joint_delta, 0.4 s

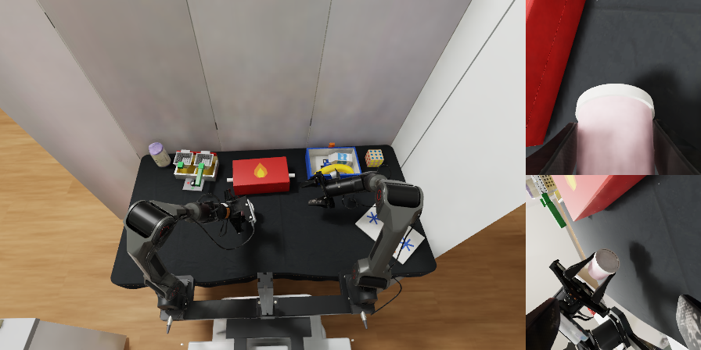R joints -10 108 -51 70 70 -32, 311 -160 137, 8 89 -45, -36 -39 -84, 80. L joints -33 100 -35 48 -12 -6, 286 78 74, 42 -46 -79, -91 -29 -31, 50. Camera -199 -4 1042, 55 1 -83, -3 -100 -3

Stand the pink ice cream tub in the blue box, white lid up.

R500500500500500500501 L512575451528312346459
